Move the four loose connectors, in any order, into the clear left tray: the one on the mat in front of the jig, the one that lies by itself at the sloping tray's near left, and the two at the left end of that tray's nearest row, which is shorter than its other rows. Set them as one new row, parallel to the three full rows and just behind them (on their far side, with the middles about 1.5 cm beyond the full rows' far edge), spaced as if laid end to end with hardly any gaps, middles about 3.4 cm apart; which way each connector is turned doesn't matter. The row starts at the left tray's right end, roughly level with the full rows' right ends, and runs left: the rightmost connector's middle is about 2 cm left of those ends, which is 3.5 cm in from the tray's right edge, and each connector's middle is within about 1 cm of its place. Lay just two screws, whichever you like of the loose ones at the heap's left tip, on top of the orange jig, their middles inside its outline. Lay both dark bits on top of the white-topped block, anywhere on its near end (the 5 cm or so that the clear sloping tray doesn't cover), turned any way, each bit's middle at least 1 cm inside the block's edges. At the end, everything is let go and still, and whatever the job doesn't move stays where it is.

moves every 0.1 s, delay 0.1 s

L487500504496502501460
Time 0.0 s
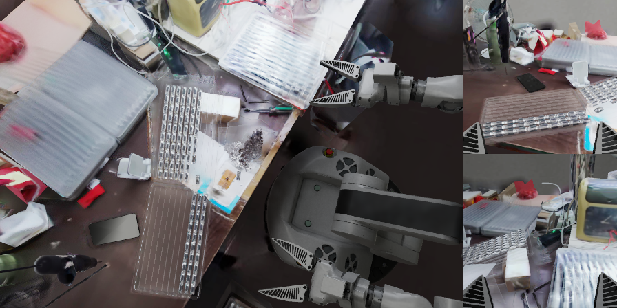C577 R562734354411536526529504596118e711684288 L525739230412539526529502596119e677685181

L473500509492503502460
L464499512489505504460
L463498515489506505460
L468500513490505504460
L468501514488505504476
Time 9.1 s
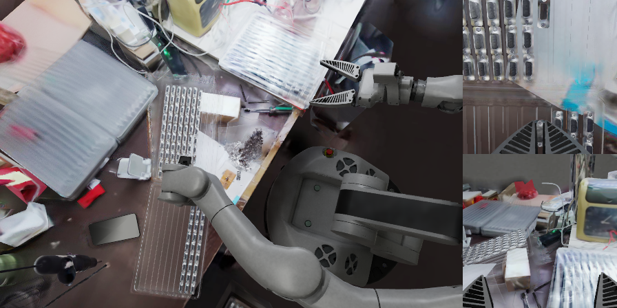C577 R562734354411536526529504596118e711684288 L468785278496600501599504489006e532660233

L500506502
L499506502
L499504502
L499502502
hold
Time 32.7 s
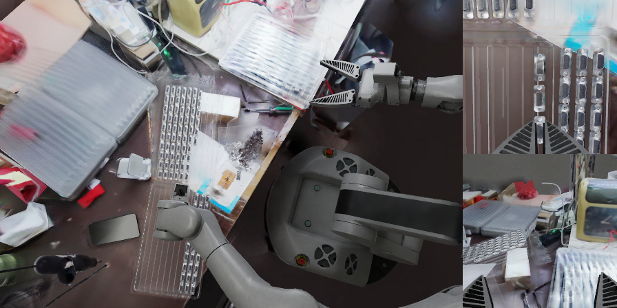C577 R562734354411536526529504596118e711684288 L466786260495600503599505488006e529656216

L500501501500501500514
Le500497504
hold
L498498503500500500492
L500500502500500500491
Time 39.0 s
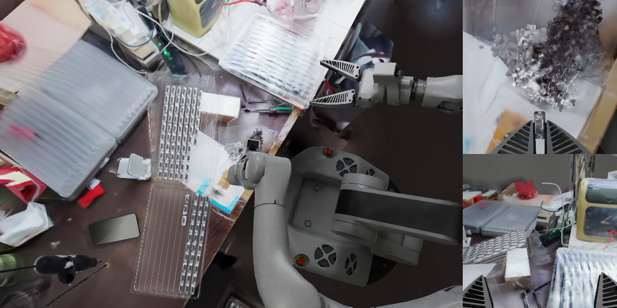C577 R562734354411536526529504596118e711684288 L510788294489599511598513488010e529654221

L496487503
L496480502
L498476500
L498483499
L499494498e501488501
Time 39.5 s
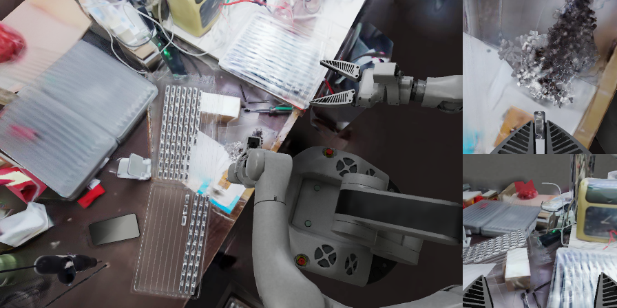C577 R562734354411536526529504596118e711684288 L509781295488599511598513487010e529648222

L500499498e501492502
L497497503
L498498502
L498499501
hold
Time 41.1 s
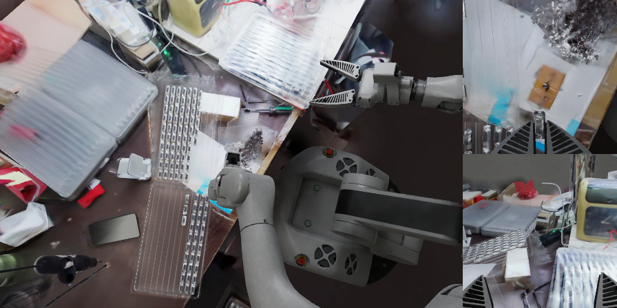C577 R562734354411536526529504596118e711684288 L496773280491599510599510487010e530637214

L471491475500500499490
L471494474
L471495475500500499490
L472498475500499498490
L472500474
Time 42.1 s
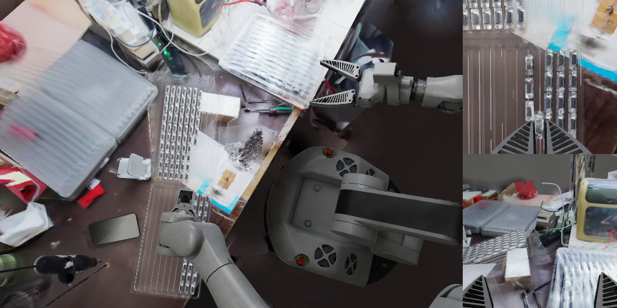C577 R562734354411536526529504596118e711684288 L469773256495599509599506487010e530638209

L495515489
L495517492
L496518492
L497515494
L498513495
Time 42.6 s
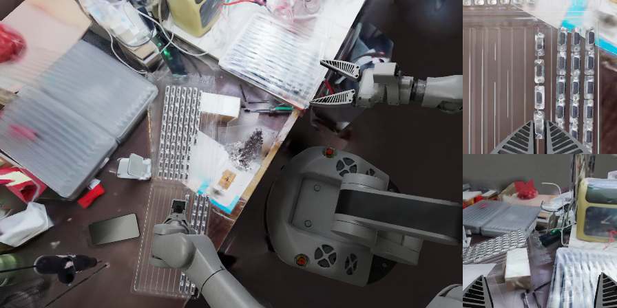C577 R562734354411536526529504596118e711684288 L465780251495599509599506488010e530644210

L499509497
L501507498
L501506500
L501507500
L500507500
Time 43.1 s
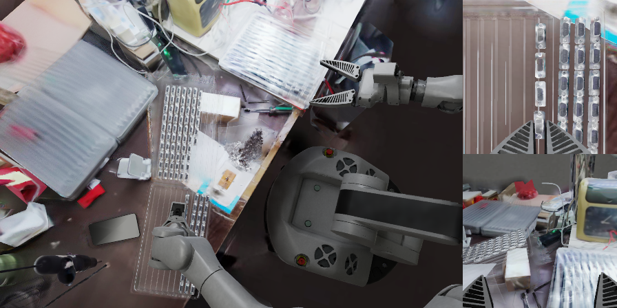C577 R562734354411536526529504596118e711684288 L464784250495600508599506488010e529647211

L500506500
L500506500
L500504500
L500502500
hold
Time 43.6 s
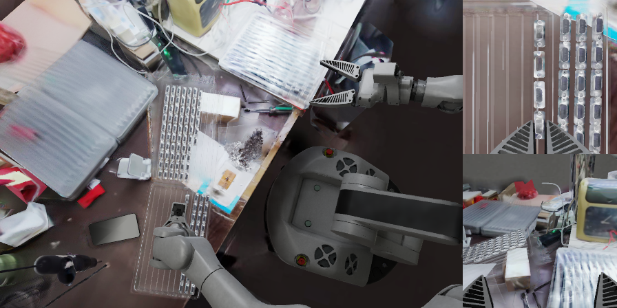C577 R562734354411536526529504596118e711684288 L464786250496600508599505488010e529649212

L500501500500500499514
hold
hold
L501500500500500500492
L501500500500500500491
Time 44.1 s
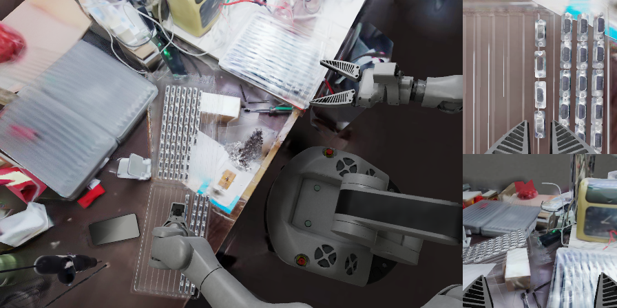C577 R562734354411536526529504596118e711684288 L465787250496600509599505488019e529649212

L499499499500500500495
L498499499
hold
hold
hold
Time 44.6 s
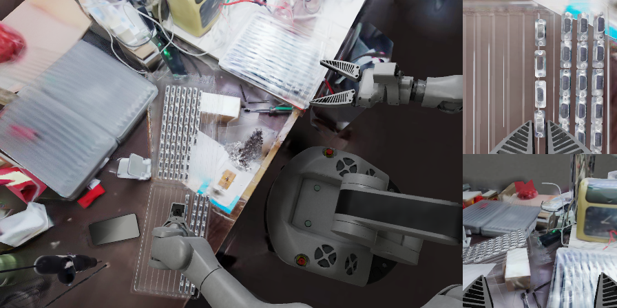C577 R562734354411536526529504596118e711684288 L464786250496600508599505488012e529649212

hold
hold
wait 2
R488494504501500500460 L504489497
R475488508502499499460 L507477495
R467483511504498500460 L511471489
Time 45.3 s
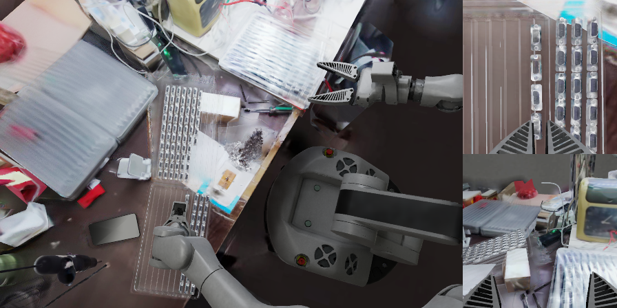C577 R558733355411538526529503596075e707691290 L466783250497600509599505487012e530646209

R464482513504498500460 L515472487
R464483514504499500460 L518472486
R475486509503499501474 L511481490
R475489510504499500490 L511481490500498500540
R470493513504499499500 L517479487500499500540
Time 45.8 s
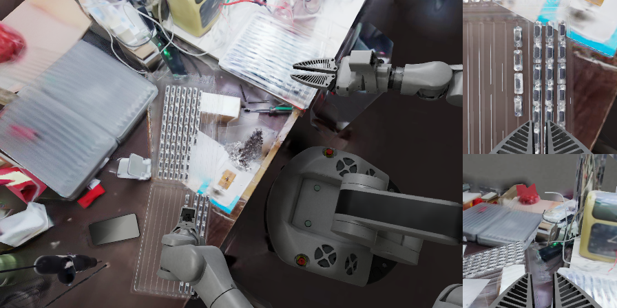C577 R545728359411537525527498596020e694711299 L473772246496600509599505487021e533637199

R464490517505499499500 L521475486500499501530e514485467
R475492513504499499500 L512482489500499501510e511492476
R477498513503499495500 L515483488500498500505
R475506514501498490500 L521479485
R470505516502497491500 L523475484
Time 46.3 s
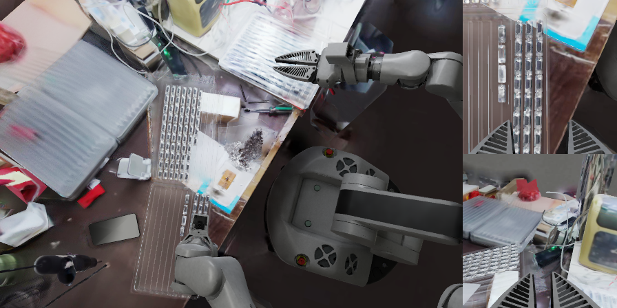C577 R533728365413542525524492597017e674726313 L482763240496600509599505487058e538631187

R479497510501498494500 L512484490
R485505507500499491500e472488602 L514485489
R485516506498498485500e467476623 L522483485
R486521514499499481500e458469629 L523480485
R489530520499498475500e445459630 L521483486
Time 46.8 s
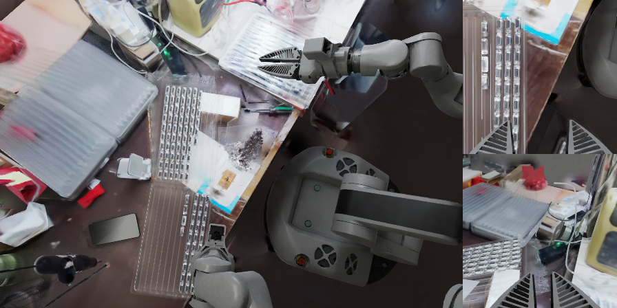C577 R522732365416550521518491598017e655729336 L493754234496600508599505487058e546626176

R491538526499498469500e453425656 L522486486
R496544530499498465500e455396665 L514492491
R503550539499500461500e448386651 L504496497e506503492
R512557554500504457500e441385626
R518543569503509465500e455399595 L502502498
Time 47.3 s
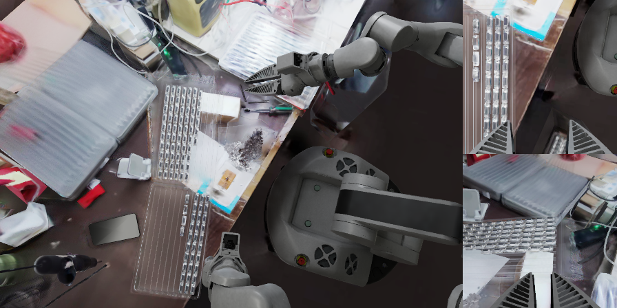C577 R515744352426567505500493600017e645718365 L498750231495600509599506488059e552626169

R516518581506513476500e475419565 L502502498
R505507566505510483500e471451532 L502501498
R496514524500502485500 L501500499
R493521499497497484500 L500500499
R491520495497496485500
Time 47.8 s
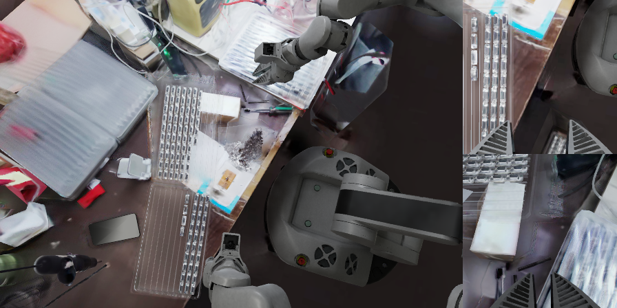C577 R523765368464593508501492600017e625694385 L499750230496600509599505488059e552626169

R489519494496496486500 Le500494503
R492512492497497491500 Le500493503
R495514488497498493500e476492493 L497496503
R500519488497498492500e478491494
R494514494498499494500
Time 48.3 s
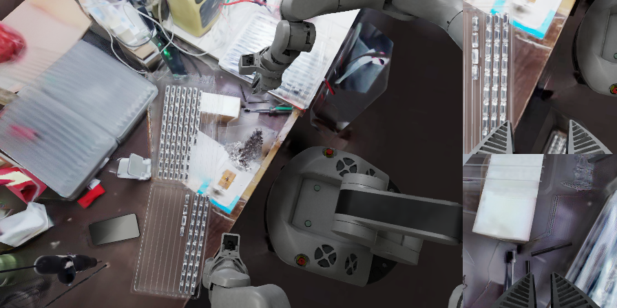C577 R522776364482598501496498600017e609692381 L498750230496600508599505488059e552625169

R495511494499498495500
R499510494499498496500
R500508495e494490502
R500508496e498488506
R493501501
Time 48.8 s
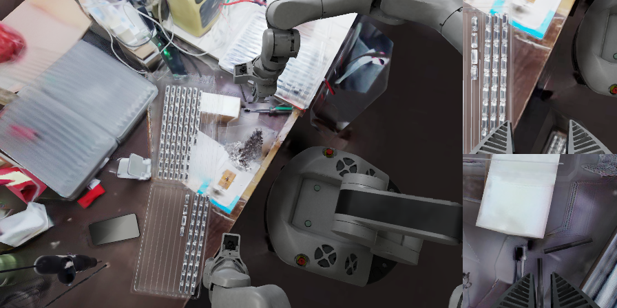C577 R523782360489599499493501600017e603690379 L499750230496600508599505488059e552624170

R495502501 Le499494504
R499505500 Le499493504
R500506498e498490504 L496497501
R500506497e497487506
R493497501500501501500 L500502499
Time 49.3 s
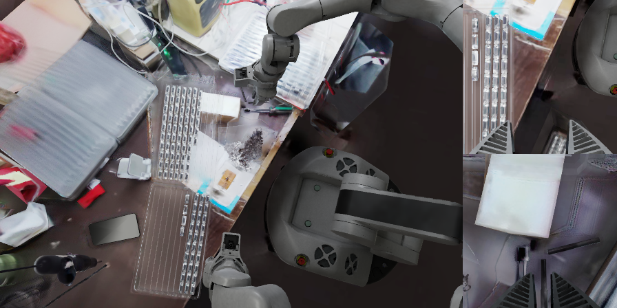C577 R523785359489599499493500600017e603688380 L499750230496600509599505488059e552623170

R494498501
hold
Re499494503
Re500494503
R496496501
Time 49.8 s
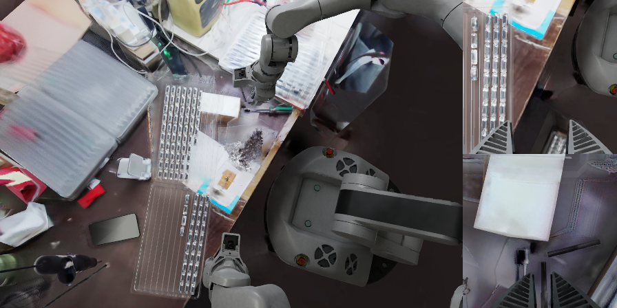C577 R522785359489599499494500600017e602685381 L498750230496600508599505488059e552623171

hold
R503502500
R502502500
hold
hold
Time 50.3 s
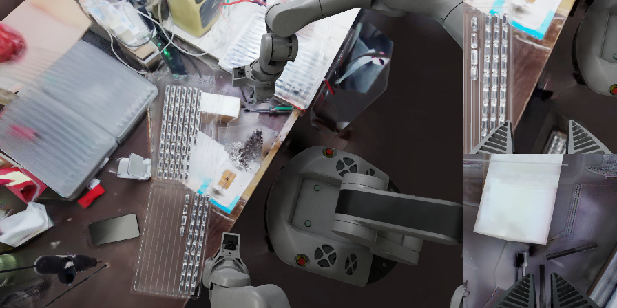C577 R522785359488599499494500600017e602685381 L498750230496600508599505488059e552623171

hold
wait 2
R499503500
R498507500500499500500
R498509501501498500500
R500509500e497496500
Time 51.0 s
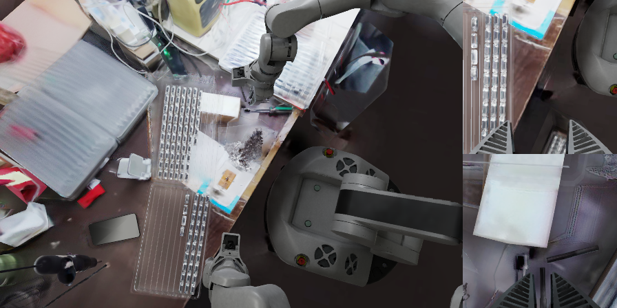C577 R521786359488599499493501600017e602684381 L498750230496600508599505488059e552623171

R501508500e498493502
R493502503
R494501503
R498503502
R499503502
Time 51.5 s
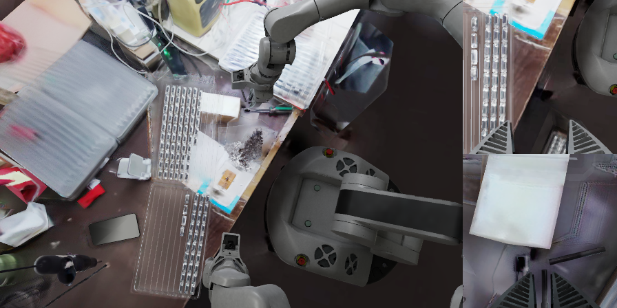C577 R521789359488599499492501600017e601683381 L498750230496600508599505488059e552623171

R500503502e499493502
R500502501501499500492e499492503
R500500500500500500492
R500500500
R499495500
